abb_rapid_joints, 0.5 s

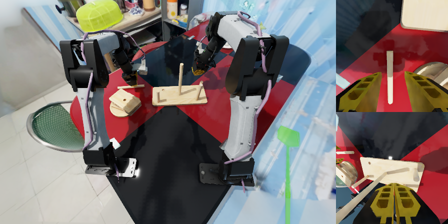R joints 7 131 124 -79 -21 -1, 449 -119 129, 3 36 -93, 14 -93 -35, 0. L joints 3 137 117 -73 12 81, 453 217 50, -3 -22 -98, -98 -20 8, 46. Camera -53 -23 552, 52 6 -85, 7 -100 -3
T_ROB_R: MoveAbsJ [6.7,130.7,124.2,-79.2,-20.7,-0.7], vmax, fine, tool0;
T_ROB_R: g_MoveTo 0.0;
T_ROB_L: MoveAbsJ [2.7,136.6,117.4,-73.5,12.4,81.3], vmax, fine, tool0;
T_ROB_L: g_MoveTo 45.7;

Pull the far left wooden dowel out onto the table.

T_ROB_L: MoveAbsJ [3.1,132.7,118.6,-75.3,11.8,83.2], vmax, fine, tool0;
T_ROB_L: g_MoveTo 47.0;
